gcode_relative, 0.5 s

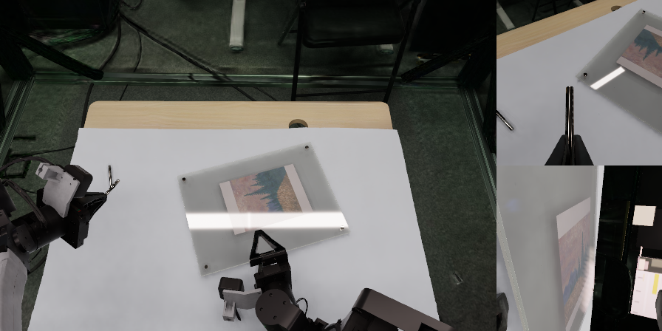R 259 -37 54, 91 26 -31, 30 10 95, 98. L 321 262 169, 69 -49 -54, -57 -82 2, 5. Camera -4 -15 849, 50 1 -86, 0 -100 -1

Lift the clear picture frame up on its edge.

T1 G91 G1 X10.1 Y3.2 Z2.0 A0.0 B0.0 C0.0 S98.2
T2 G91 G1 X0.0 Y0.0 Z0.0 A0.0 B0.0 C0.0 S0.4
